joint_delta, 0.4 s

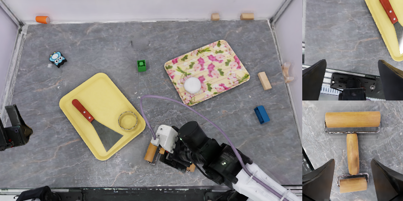R joints 44 63 36 -27 -15 -19, 161 -100 82, 22 58 -78, 93 -36 0, 59. L joints 13 54 71 -72 2 2, 191 344 242, 56 9 -82, 18 -98 1, 84. Camera 64 -39 817, 35 2 -94, 0 -100 -2

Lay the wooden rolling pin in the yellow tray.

R507527468564503505501 L500500500500500500501
